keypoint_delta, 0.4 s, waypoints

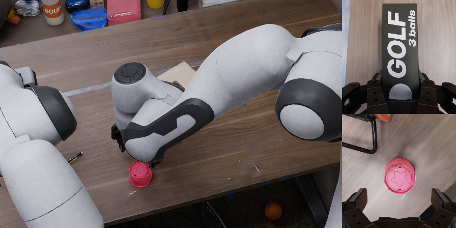R -86 1103 691, 0 100 -1, 84 0 -55, 85. L -392 1189 877, 35 93 10, 30 -1 -95, 39. Camera 1212, 0 80 60, 100 0 0

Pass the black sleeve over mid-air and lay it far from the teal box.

R501500500495499503501500496 L498501500483502537506501463
